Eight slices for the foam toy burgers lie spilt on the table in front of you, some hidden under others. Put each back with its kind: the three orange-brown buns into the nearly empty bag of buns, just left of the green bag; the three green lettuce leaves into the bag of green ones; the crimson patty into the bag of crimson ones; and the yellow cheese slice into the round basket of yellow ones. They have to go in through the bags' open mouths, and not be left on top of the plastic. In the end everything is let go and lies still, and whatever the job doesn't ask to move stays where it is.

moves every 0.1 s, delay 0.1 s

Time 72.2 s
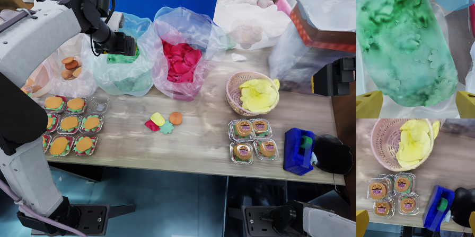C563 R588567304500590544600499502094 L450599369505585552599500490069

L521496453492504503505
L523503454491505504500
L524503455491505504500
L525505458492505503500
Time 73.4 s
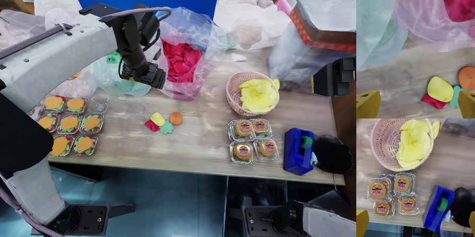C563 R588567304500590544600499502094 L477611337504598521594503467074

L533528475490505503505
L533524476490505502500
L532523478491504502500
L524517482493503502500
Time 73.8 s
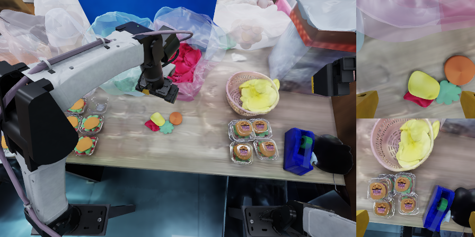C563 R588567304500590544600499502094 L485619331502599512592503461078

L520515484494502502500
L518512485494502501500
L518513485494502501500
L516512485495502501500
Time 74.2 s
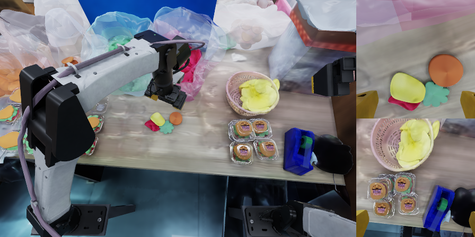C563 R588567304500590544600499502094 L492624328501600507591502458078

L513509486496501501500
L511507488496501502500
L510506489496501502500
L510508489497501501500
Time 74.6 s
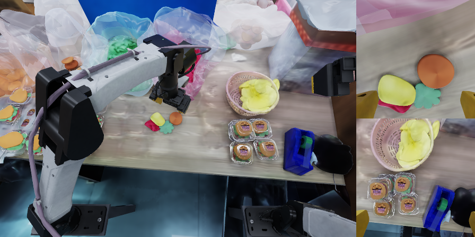C563 R588567304500590544600499502094 L495626327501600503590501456078

L510508488497501501500
L509508487496501502500
L508508487496501502500
L506507489497501502500
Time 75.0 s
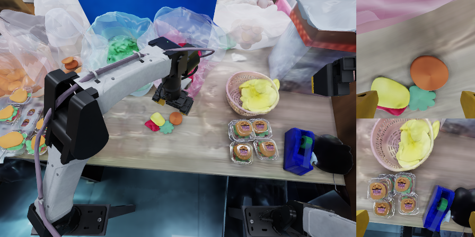C563 R588567304500590544600499502094 L497628325501600502589500455078

L504503491
L503502492
L503502492
L503503492
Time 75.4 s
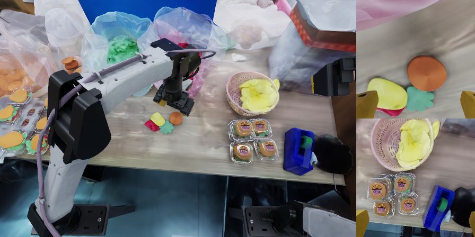C563 R588567304500590544600499502094 L498629325500600501589500455078

L503503493
L502502496
L500501498
hold
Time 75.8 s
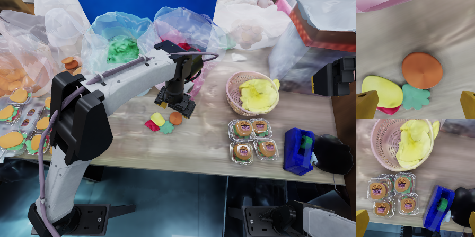C563 R588567304500590544600499502094 L499629323499600499589500454078

hold
hold
L500514497
L501528494
L498535491
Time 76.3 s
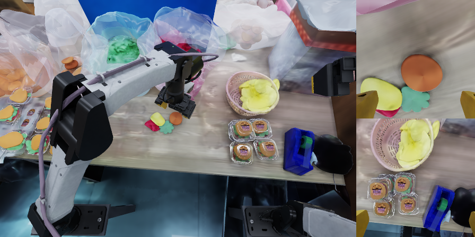C563 R588567304500590544600499502094 L499632323500600500589500455078

L496531490
L497523493
L495519494
L496513494
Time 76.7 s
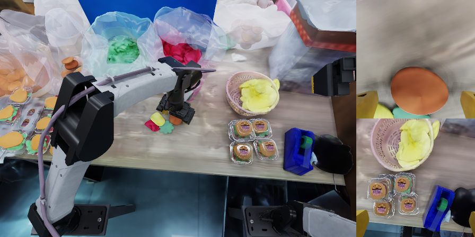C563 R588567304500590544600499502094 L499640322500600500589500455078

L496510494
L496509495498500501495
L497508495498500501495
L497508495498500501491
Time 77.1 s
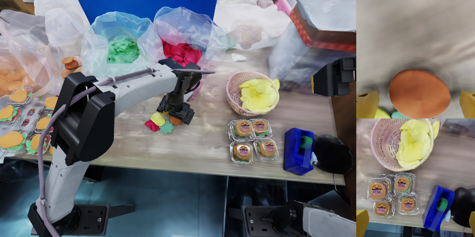C563 R588567304500590544600499502094 L499641322500600500589500455075

L497506496499500501491
L498503498499500501491
L498503498499500501491
L498503498499500501491
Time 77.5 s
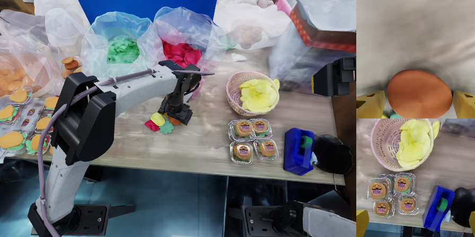C563 R588567304500590544600499502094 L499642321500600499589500455062

L498503498499500501491
L498503498499500501491
L498503498499500501491
L498503498499500501491
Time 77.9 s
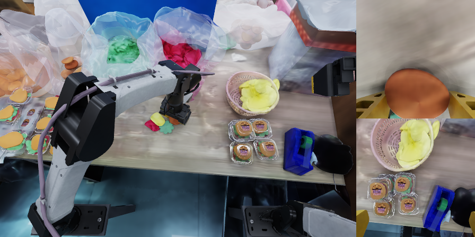C563 R588567304500590544600499502094 L499642321500600499589500455052

L498503498499500501491
L498503498499500501495
L498503498499500501495
L499490498499500501495
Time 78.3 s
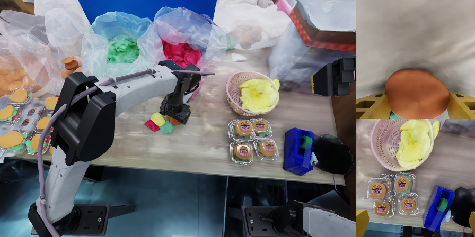C563 R588567304500590544600499502094 L499642321500600499589500455050

L499478499499500501506
L501454501
L509432509504500497500
L513434514507500494500
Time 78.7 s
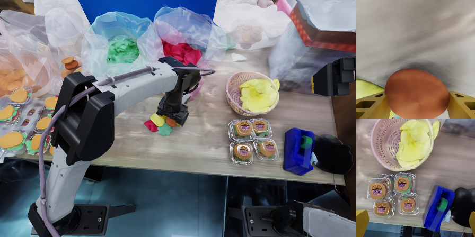C563 R588567304500590544600499502094 L496636318494600493589502455050

L512448514508500493500
L507468509506500495500
L506477508505500496500
L506480507505500496500
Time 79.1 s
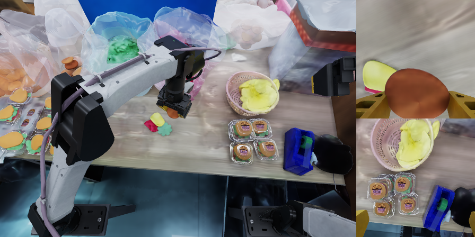C563 R588567304500590544600499502094 L498625320496600495589501455050

L506481507505500496500
L505483507504500497500
L505483507505500497500
L505486506504500497500
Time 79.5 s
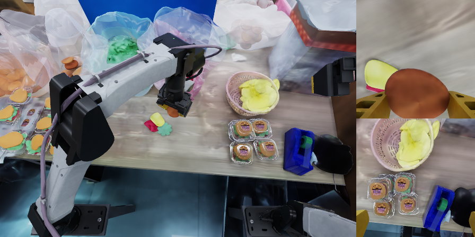C563 R588567304500590544600499502094 L498623320497600496589501455050

L502492503
L502492502
L501494501
L501496501
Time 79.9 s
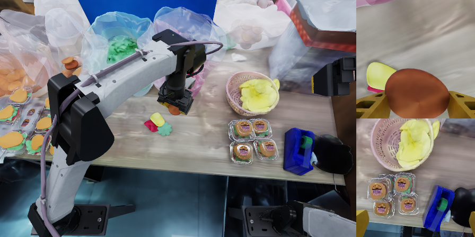C563 R588567304500590544600499502094 L499622321499600498589500455050

L501496500
L500496500
L500497500
L500497500
L500497500
L500497500
L500497500
L500497500
L500497500
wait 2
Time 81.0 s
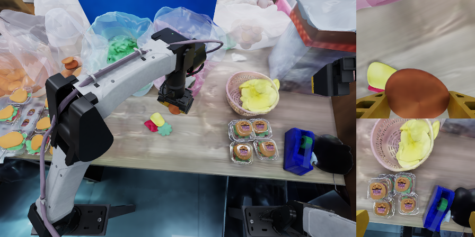C563 R588567304500590544600499502094 L499621321499600499589500455050

hold
L485498502502497500500
L471496505505494500500
L457495505506492501500
L448497509506489502500
L445501510505488504500
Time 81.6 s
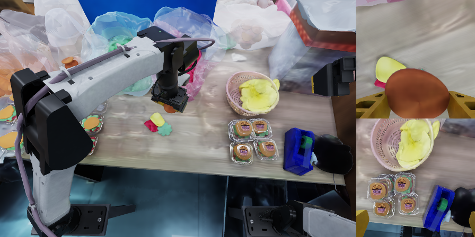C563 R588567304500590544600499502094 L493617321503600505591499459050

L446504508505489504500
L447505507505489504500
L447504507505489504500
L446503507505489504500
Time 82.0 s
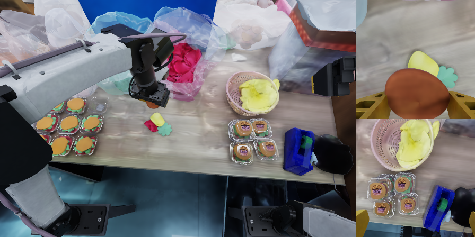C563 R588567304500590544600499502094 L477614325502599514596502471050

L447504507505489504500
L447505506505490504500
L447505506505490504500
L447505505504490505500
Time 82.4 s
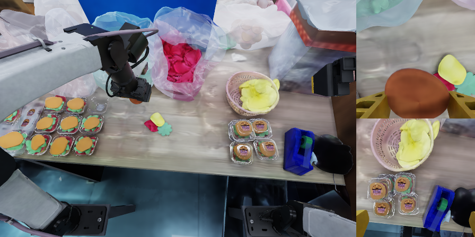C563 R588567304500590544600499502094 L464612327501598522598503482050

L447505505504491505500
L447506504504491504500
L447506504504491504500
L448506504504491504500
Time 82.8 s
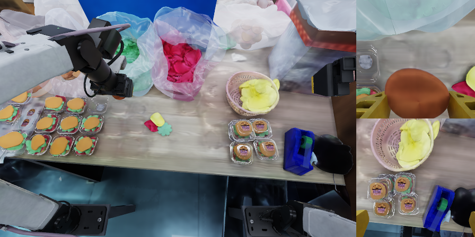C563 R588567304500590544600499502094 L449610330498595530600504494050

L449506504504492504500
L449507505503492504500
L450507506503491504500
L451508509503491503500
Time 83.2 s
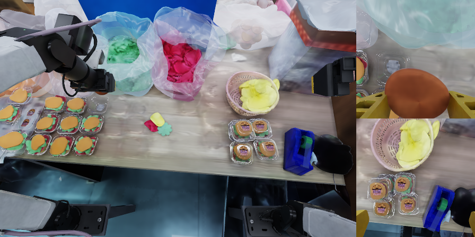C563 R588567304500590544600499502094 L434607334494592538600505505050

L452509510503491503500
L453509512503491503500
L455510512502491503500
L456512516502491502500
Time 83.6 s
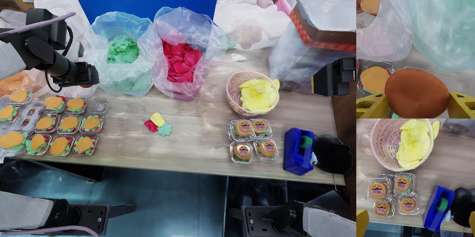C563 R588567304500590544600499502094 L420605340489588545598504517050

L457512520502491502500
L458513526502491502500
L460513529502491501500
L460512530503491501500
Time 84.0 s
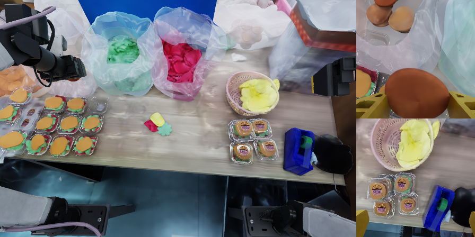C563 R588567304500590544600499502094 L408603346483585550596503527050

L460512530503491501500
L461515531503490501500
L462518532504489500500
L463524532502491500500
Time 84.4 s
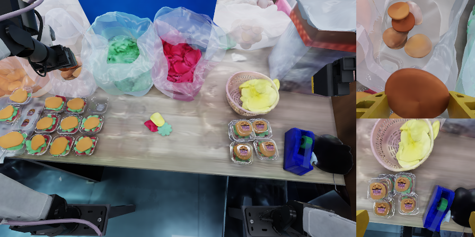C563 R588567304500590544600499502094 L398602357478580556593501535050

L464529531499493500500
L466534532497495500500
L469537533497497500500
L471540532497498500500
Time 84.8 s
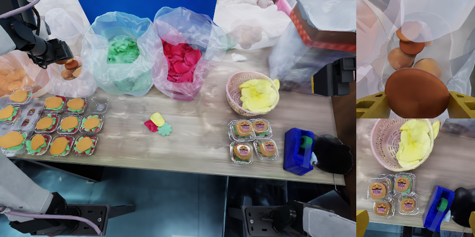C563 R588567304500590544600499502094 L389605368475578557591499541050

L474542529496499500500
L480536520496500500500
L482534517496500500500
L482532515496500500500
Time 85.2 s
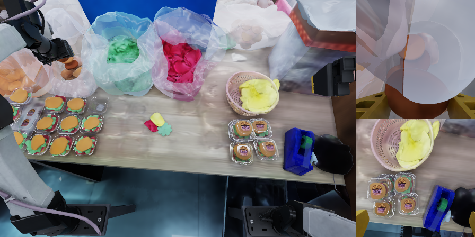C563 R588567304500590544600499502094 L383612378473578557590500543050

L482533515496500500500
L483535510495500499500
L486533505495500499500
L487531504495500499500
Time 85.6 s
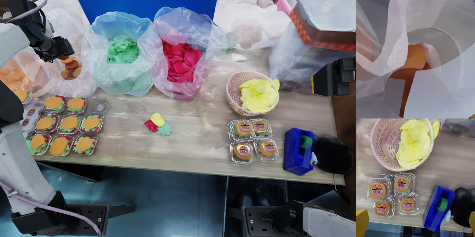C563 R588567304500590544600499502094 L380614383473577557590499543050

L488530504495500500500
L487531505495500500500
L487533504495500500500
L487533504495500499500
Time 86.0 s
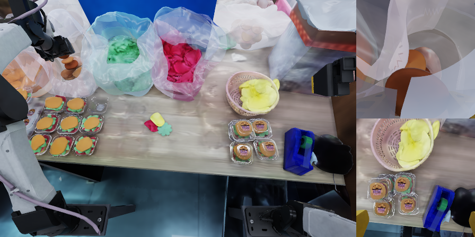C563 R588567304500590544600499502094 L379615386473577558590499543050

L486533503494500499500
L488531501495500499500
L489530499495500500500
L490529498495500500500
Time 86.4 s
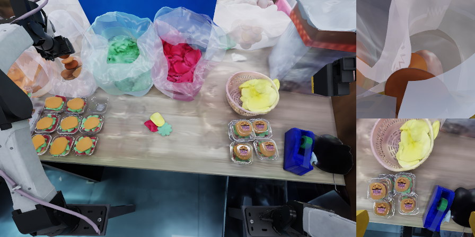C563 R588567304500590544600499502094 L378616387473578557590499543050

L491529498495500500515
L491528498495500500515
L491529498495500499509
L492525497496500499500
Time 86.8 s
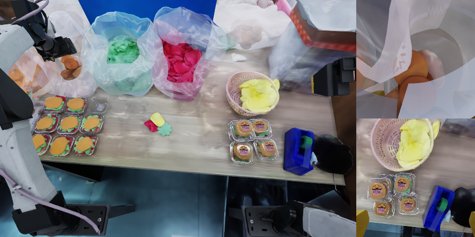C563 R588567304500590544600499502094 L378618387473578556590500543064

L494515498
L498504499
L501502500
L502502499
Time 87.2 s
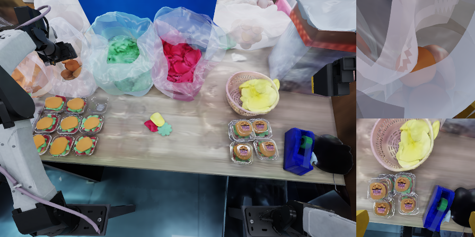C563 R588567304500590544600499502094 L375623387473580554590501543065

L502502499
L501502499
L501503499
L501503499
L501503499
L501502499
L501503499
L501502499
L501502499
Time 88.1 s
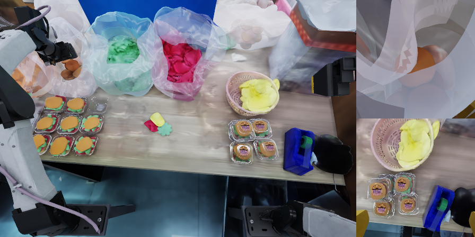C563 R588567304500590544600499502094 L376623387474580554590501543065

hold
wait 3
L506492488
L513485477
L516470470
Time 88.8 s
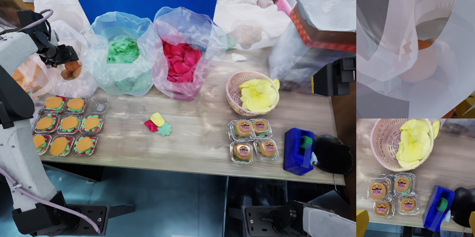C563 R588567304500590544600499502094 L377629382475583549590502543065

L518447474506500502500
L521439477508500502500
L522443476508500502500
L522451474507499502500
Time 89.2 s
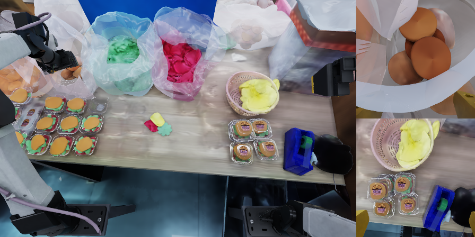C563 R588567304500590544600499502094 L382621372476583550591501542065

L522457472506499502500
L524461471504498501500
L526464471503497501500
L528470471502495499500
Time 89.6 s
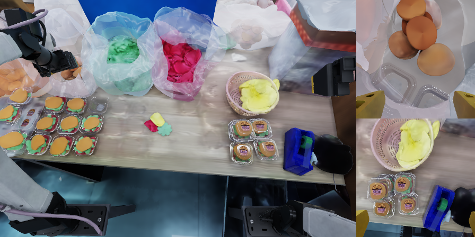C563 R588567304500590544600499502094 L390614362477583550591501541065

L529475471500494498500
L530481471500493498506
L530483472500492498506
L531484472500492498505
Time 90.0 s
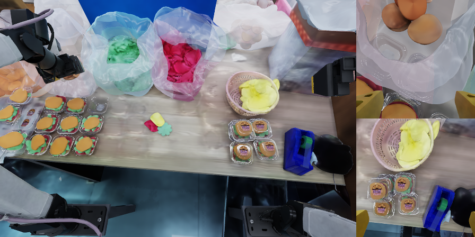C563 R588567304500590544600499502094 L400612351478587544590500544069

L531484473500492497500
L531485474500492497500
L532486475500491497500
L533488477500491498500
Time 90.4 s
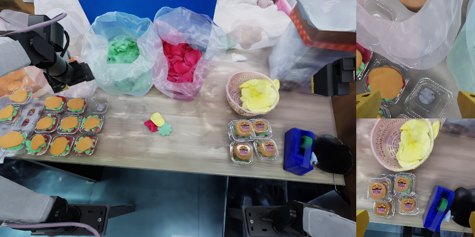C563 R588567304500590544600499502094 L412612342480591537588500548072

L534489478501491497500
L534490480501491497505
L534491480500491497500
L535492482500491497500
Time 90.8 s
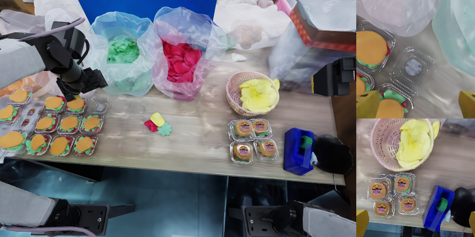C563 R588567304500590544600499502094 L424614334482594529585500552076

L536493483500491497500
L536494485500490496500
L537495487500490496500
L538497489499490496500
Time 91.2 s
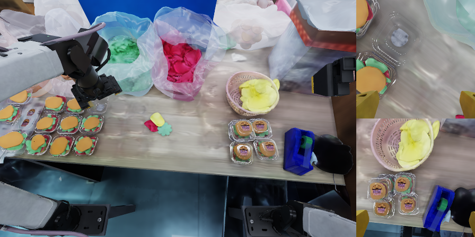C563 R588567304500590544600499502094 L437615326484596523582501557077

L541499491499491495500
L543499494499491494500
L544498494499491494500
L545498494499491494500
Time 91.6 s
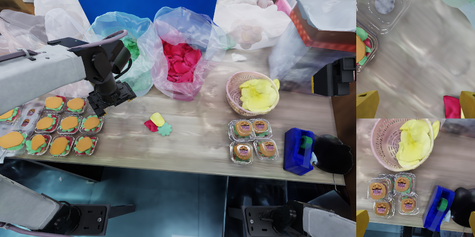C563 R588567304500590544600499502094 L449618321485598516579502561077

L545498493499492494500
L545499492499492493500
L546499492498492493500
L546500492498491493500
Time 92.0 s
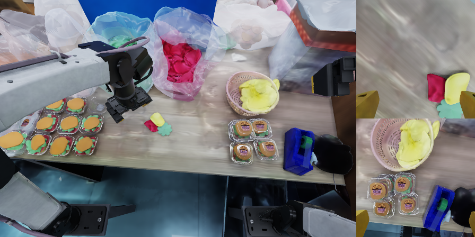C563 R588567304500590544600499502094 L463621317489599510576502565077

L547501491497491493500
L543503491497492493500
L538504493498492494500
L532503495498493494500
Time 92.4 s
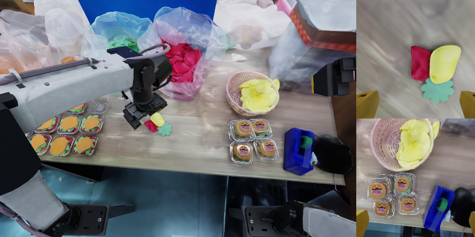C563 R588567304500590544600499502094 L476624312493600503572503569077

L527502497499494495500
L523501499500495495500
L520500500501496496500
L518499502501497496500
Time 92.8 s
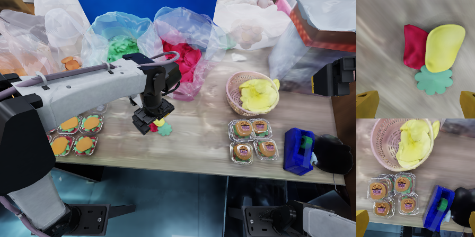C563 R588567304500590544600499502094 L482628309495600498569505573077

L517498502502498496500
L517498503502498497500
L516497502502498497500
L515498502501498497500
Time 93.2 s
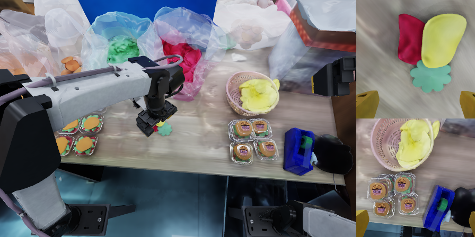C563 R588567304500590544600499502094 L484630309496600497568505574077

L514496503502499497500
L513495504502499497500
L512494505503499497500
L511493506503499497500
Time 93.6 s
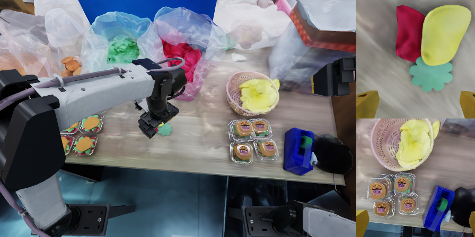C563 R588567304500590544600499502094 L486631308497600496567505574077

L510493506503500497500
L509493505503500498500
L509493505503500498500
L507494504
